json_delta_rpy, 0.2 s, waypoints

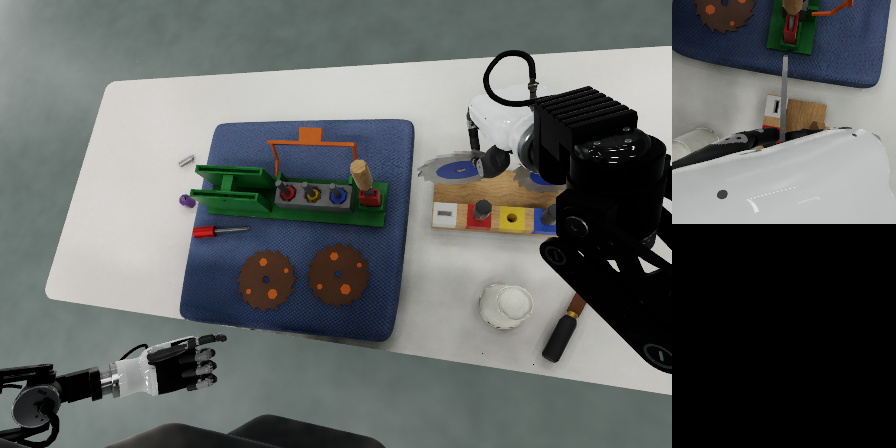R 453 -184 246, -8 37 -92, 98 17 -2, 3, tips -36 134 216, -32 154 203, -40 120 159, -60 125 150, -80 130 142. L 166 181 132, 62 -77 14, 7 -13 -99, 21, tips 36 127 222, 32 164 207, 41 123 159, 61 128 151, 82 135 145. Camera 228 -136 745, 22 23 -95, 14 -97 -20

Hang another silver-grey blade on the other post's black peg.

{"right": {"position": {"x": 5.5, "y": -5.3, "z": -7.8}, "rotation": {"roll": -0.4, "pitch": 1.0, "yaw": -1.9}, "grip": 0.00, "thumb": {"thumb_x": 0.0, "thumb_y": -0.1, "thumb_z": 0.1}, "index": {"index_x": 0.0, "index_y": 0.1, "index_z": 0.0}}, "left": {"position": {"x": -7.8, "y": 4.0, "z": -12.2}, "rotation": {"roll": 2.2, "pitch": 1.3, "yaw": 0.5}, "grip": 0.28, "thumb": {"thumb_x": 0.0, "thumb_y": 0.1, "thumb_z": 0.0}, "index": {"index_x": 0.0, "index_y": -0.1, "index_z": 0.0}}}
